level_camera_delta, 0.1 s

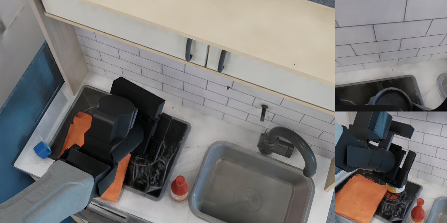R -43 788 339, 43 58 69, 85 -1 -52, 59. Camera 845, 0 90 44, 100 0 0

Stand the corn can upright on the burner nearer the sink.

R496508485501494499490
